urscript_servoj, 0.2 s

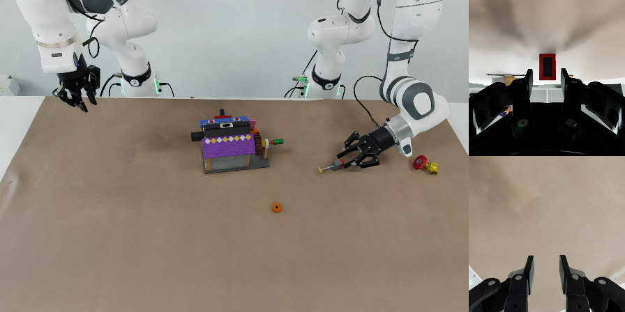R joints 24 -23 -21 -129 -10 107 -51, 442 -414 252, 0 -1 -100, 86 -52 1, 32. L joints 8 9 8 -141 -74 113 -32, 473 369 34, 27 -82 -50, 95 31 1, 40. Camera 1073 -34 853, -60 3 -80, 2 100 3
servoj([0.4132, -0.4096, -0.3749, -2.2493, -0.1787, 1.8755, -0.8877]) # right
rq_move(163) # right
servoj([0.1340, 0.1516, 0.1440, -2.4685, -1.2878, 1.9728, -0.5602]) # left
rq_move(139) # left

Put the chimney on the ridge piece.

rq_move(165) # right
servoj([0.1328, 0.1690, 0.1411, -2.4571, -1.2895, 1.9595, -0.5545]) # left
